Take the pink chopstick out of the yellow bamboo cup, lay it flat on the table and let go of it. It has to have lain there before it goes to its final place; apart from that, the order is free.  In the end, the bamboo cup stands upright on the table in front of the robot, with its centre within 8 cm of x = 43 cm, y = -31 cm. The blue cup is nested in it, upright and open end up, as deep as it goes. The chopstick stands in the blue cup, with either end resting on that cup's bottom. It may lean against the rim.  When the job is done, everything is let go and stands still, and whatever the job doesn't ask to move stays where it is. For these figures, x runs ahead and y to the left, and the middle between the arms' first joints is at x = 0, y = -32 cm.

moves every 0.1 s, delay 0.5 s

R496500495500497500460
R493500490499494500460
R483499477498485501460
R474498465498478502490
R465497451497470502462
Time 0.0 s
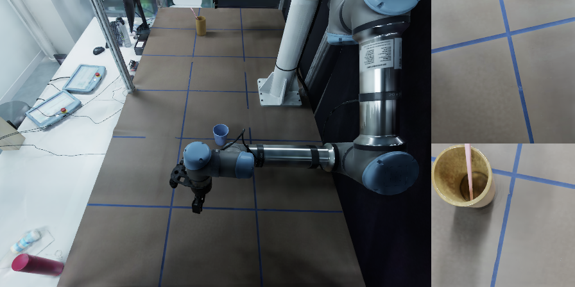C555 R505711741504600504484496599088 L495705329500600496525504597088

R458497442496464503476
R459497443496465502489
R462497447496467502489
R471498459497475502500
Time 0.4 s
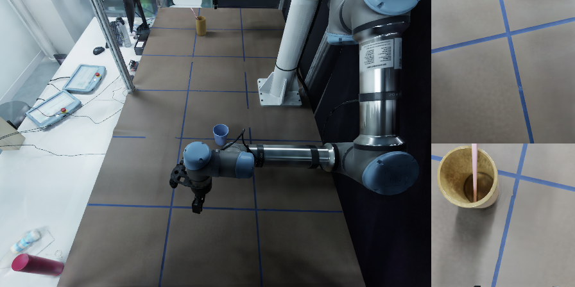C555 R504711739504600504479497598067 L495705329500600496525504597088

R479499470498482501500
R487500482499489501500
R493500489500494500500
R496500494500497500500
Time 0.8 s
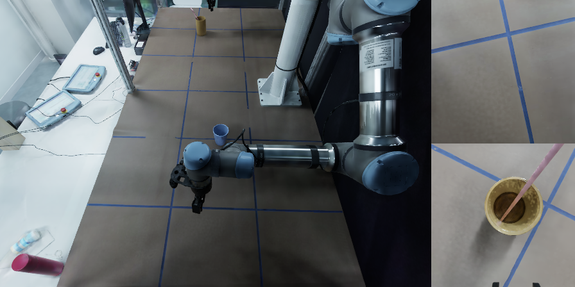C555 R495711727502600502455499589037 L495705329500600496525504597088

R498500497
R499500499
hold
hold
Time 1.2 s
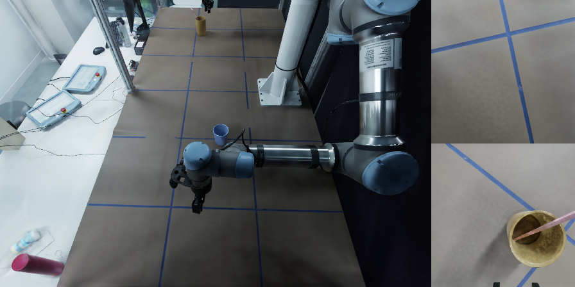C555 R490710719500600500440500580036 L495705329500600496525504597088

R494502496
R489504492
R480512484
R472519478
R475529480
R480538484
R487539490
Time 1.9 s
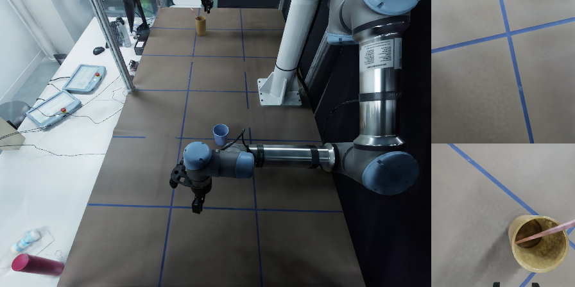C555 R489710718500600500438500579036 L495705329500600496525504597088

R493539495
R496534497
R498529499
R499522500
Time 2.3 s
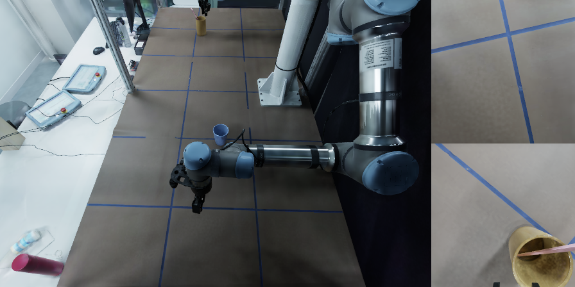C555 R483714713500600500438500579036 L495705329500600496525504597088

R500517500
R500511500
R500506500
R500503500
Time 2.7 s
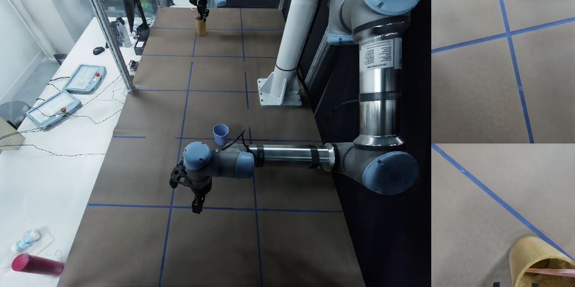C555 R481723711500600500438500579036 L495705329500600496525504597088

hold
hold
hold
R501500501500500500464
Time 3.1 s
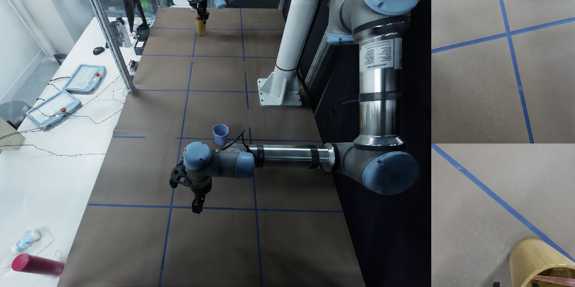C555 R481728711500600500438500579036 L495705329500600496525504597088

R501500501500500500464
R501500501500500500464
hold
R501500501500500500477
R500500500500500500491
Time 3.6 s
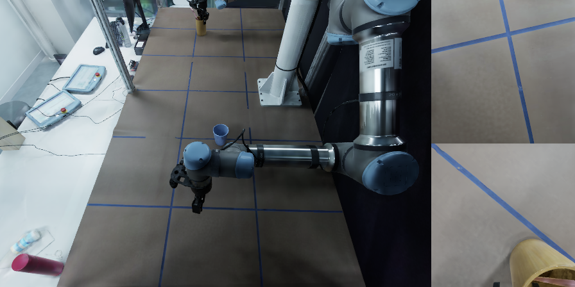C555 R481728711500600500438500579036 L495705329500600496525504597088

R500493500500500500493
R500486499500500500493
R501473486500502500493
R502462473500504500493
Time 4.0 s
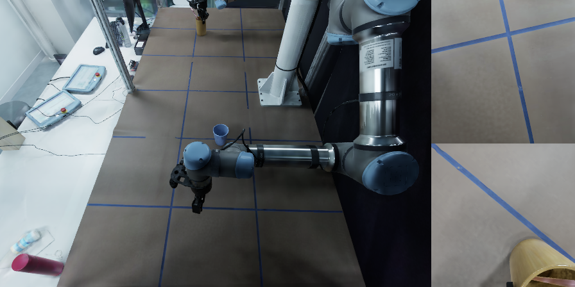C555 R481728711500600500438500579008 L495705329500600496525504597088

R504467446500509500493
R506476424500512500493
R507486405500515500493
R508492392500517501493
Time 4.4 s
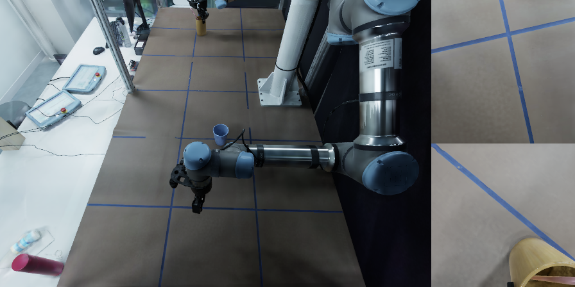C555 R481727711500600501438500579007 L495705329500600496525504597088

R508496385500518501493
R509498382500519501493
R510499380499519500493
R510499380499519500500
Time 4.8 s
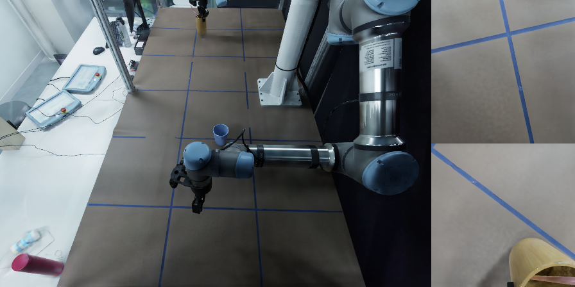C555 R482720701501600500443500582007 L495705329500600496525504597088

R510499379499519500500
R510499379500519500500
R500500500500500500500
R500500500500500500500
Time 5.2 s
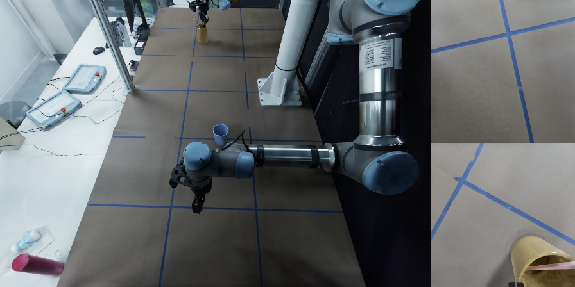C555 R484719675500600501456500590002 L495705329500600496525504597088

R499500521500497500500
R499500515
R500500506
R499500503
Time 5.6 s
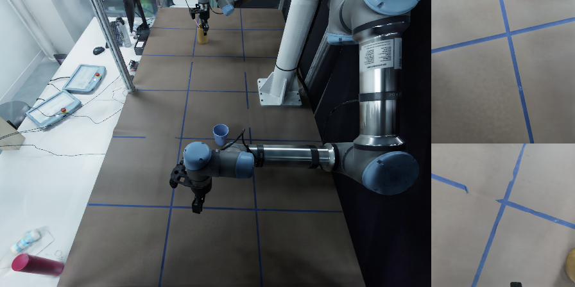C555 R487719647500600500470500596000 L495705329500600496525504597088

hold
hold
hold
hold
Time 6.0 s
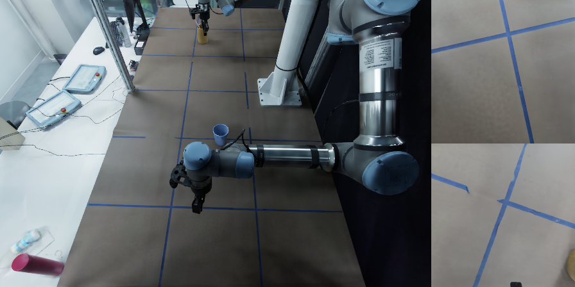C555 R487719649500600500469500595000 L495705329500600496525504597088

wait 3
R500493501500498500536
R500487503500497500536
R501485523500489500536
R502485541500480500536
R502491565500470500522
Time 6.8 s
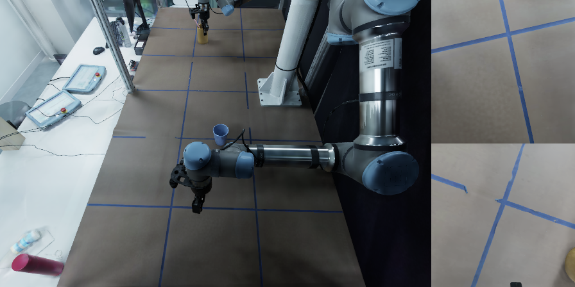C555 R487719650500600500469500595000 L495705329500600496525504597088

R503495583500462500508
R503499585500460500500
R503502583500462500500
R503509562500471500500
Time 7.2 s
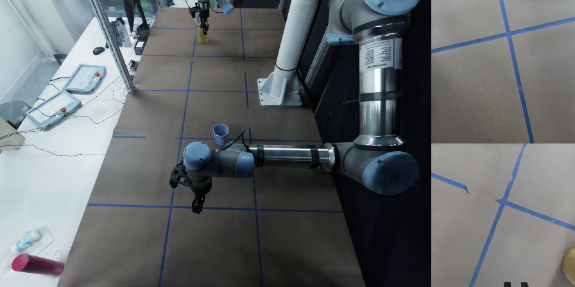C555 R486717652500600500466500594021 L495705329500600496525504597088

R503516543500480500500
R502521525500489500500
R502523513500494500500
R501524507
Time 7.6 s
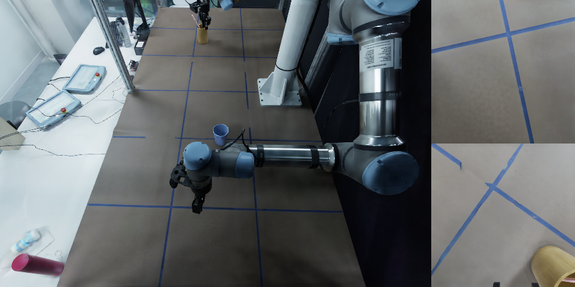C555 R486715669500600500441500581036 L495705329500600496525504597088

R502526503
R501525502
R501525501
R501521501
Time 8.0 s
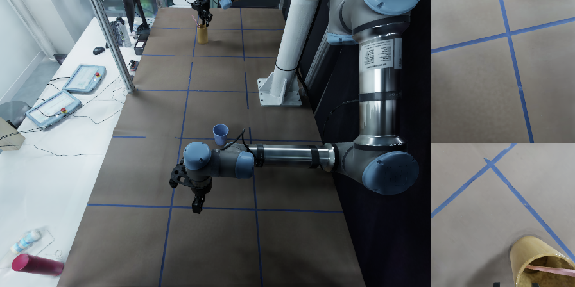C555 R486718681500600500426500567036 L495705329500600496525504597088

R501517501
R501511500
R501507500
R501504500
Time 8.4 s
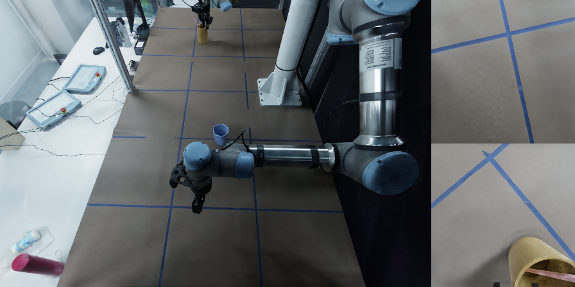C555 R486723682500600500425500566036 L495705329500600496525504597088

R501502500
hold
hold
hold
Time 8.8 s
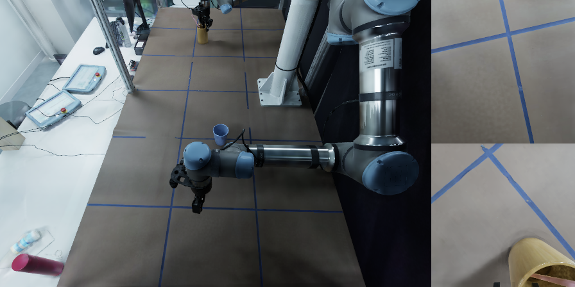C555 R486728682500600500425500566036 L495705329500600496525504597088

R501500500500500500464
R501500500500500500464
R500500500500500500464
hold
R500499500500500500478
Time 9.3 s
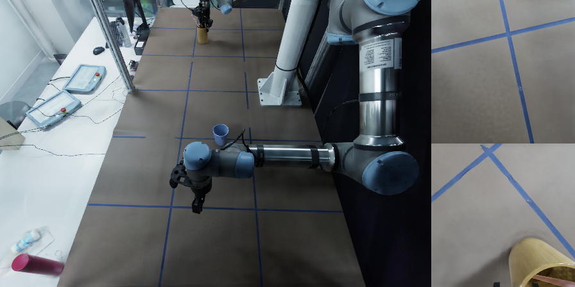C555 R487728682500600500425500566036 L495705329500600496525504597088

R500499500500500500492
R500492500500500500493
R500485500500500500493
R500473487500503500493
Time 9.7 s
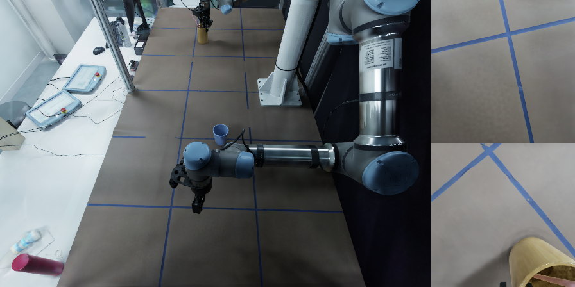C555 R487728682500600500425500566015 L495705329500600496525504597088

R501463474499506500493
R503468447499512500493
R504475424499517500493
R505485405500522500493
R506492393500524500493
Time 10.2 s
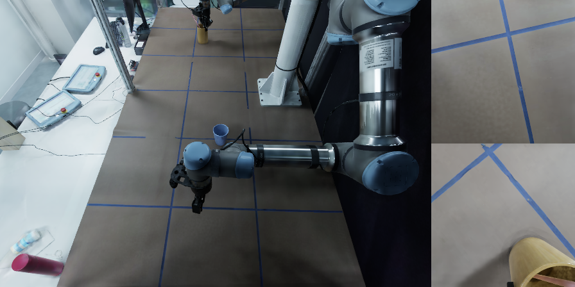C555 R487727682500600500425500566007 L495705329500600496525504597088

R507496386500526500493
R508498383500526500493
R508498381500527500493
R508499381500527500493
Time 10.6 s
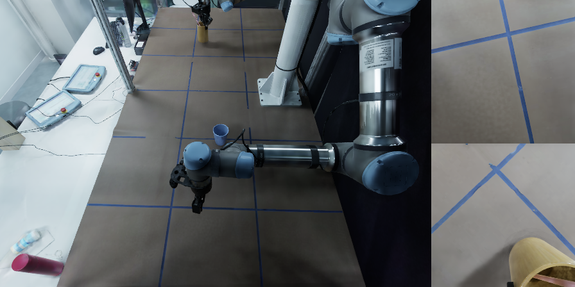C555 R488720672500600500431500573007 L495705329500600496525504597088

R508499380500527500493
R508499380500527500493
R509499380500527500493
R509499381500527500493
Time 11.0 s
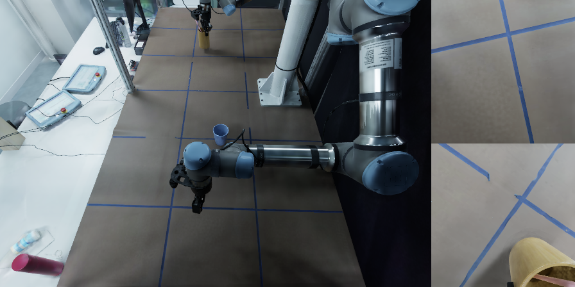C555 R490719642500600500450500587007 L495705329500600496525504597088

R509499381500527500493
R508499381500527500493
R508499380500527500493
R508499380500527500493
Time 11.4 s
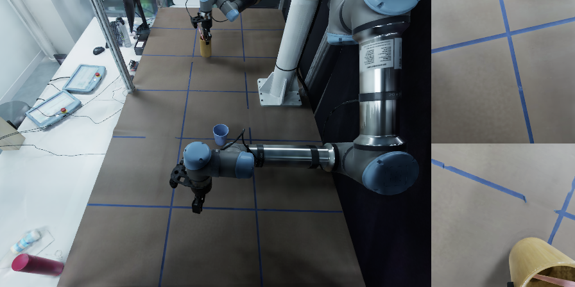C555 R492718613500600500471500596007 L495705329500600496525504597088

R508499380500527500493
R509499380500527500493
R508499382500526500493
R508499384500526500493
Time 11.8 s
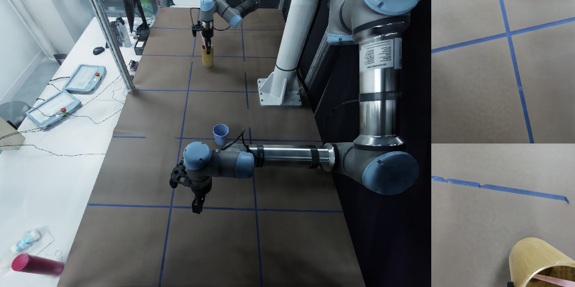C555 R494718589500600500490500600007 L495705329500600496525504597088

R507508400500522500493
R506518414500519500493
R505525439500513500493
R503529460500509500493
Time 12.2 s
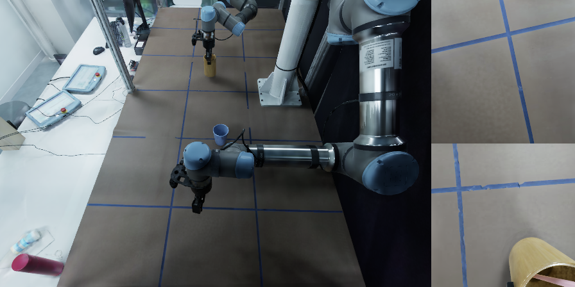C555 R497718557500600500516500599007 L495705329500600496525504597088

R502525477500505500493
R501520488
R501513494
R500508496
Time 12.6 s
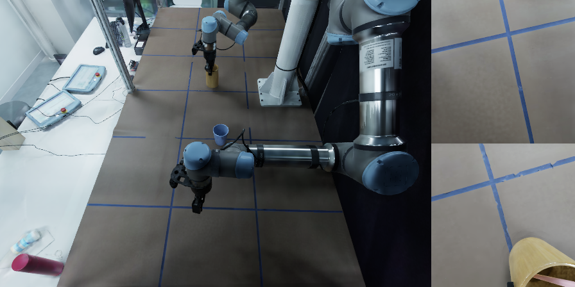C555 R498720536500600500532500595007 L495705329500600496525504597088

R500504497
R500502498
hold
hold
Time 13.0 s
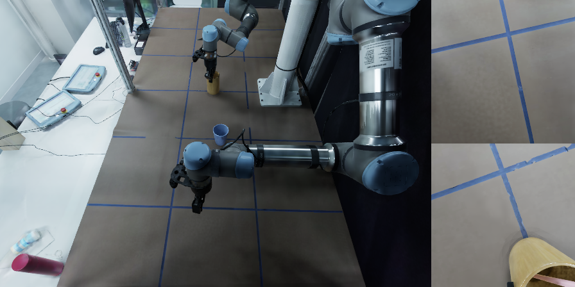C555 R499726529500600500537500593007 L495705329500600496525504597088

hold
hold
hold
hold
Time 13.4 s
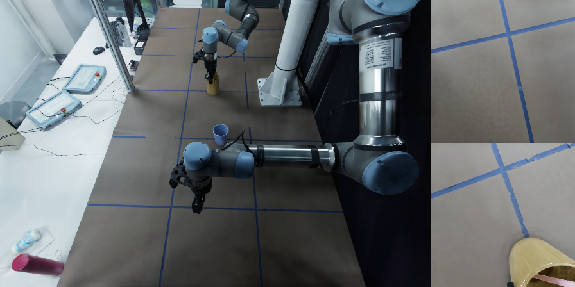C555 R499728528500600500537500593007 L495705329500600496525504597088

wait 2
R500500500500500500529 L502501506500500500460
R500500500500500500529 L503501512501500500460
R500500500500500500529 L508503528501501500460
R500500500500500500529 L511504543502502500490
R500493500500500500518 L516506562503503499460
R500487500 L520507577504503499470
R501472501503504503500 L524508589505504499485
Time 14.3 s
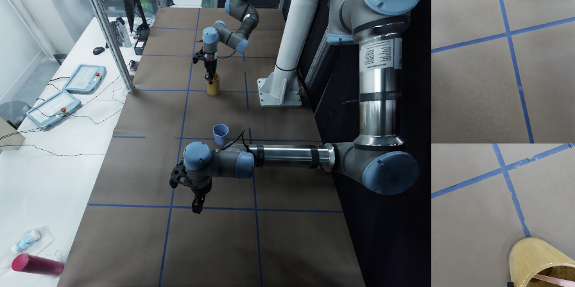C555 R499728528500600500537500593007 L495705329500600496525504597088

R501459502506508506500 L527509597505504499489
R502455504512516513500 L528509601505504499492
R504456506517523518500 L529509604505504498500
R508461506522529522500 L530509605505504498500
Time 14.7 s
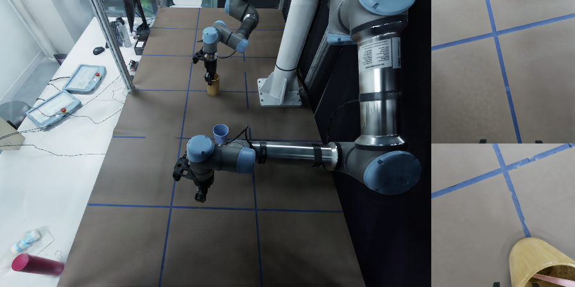C555 R499728528500600500537500593036 L497706338500600498526502597050

R508466507525532525500 L530509605505505498500
R509470508527535527500 L530510605505505498500
R510473508528535528500 L530510605505505499500
R510477508527535527500 L529509601505504499500
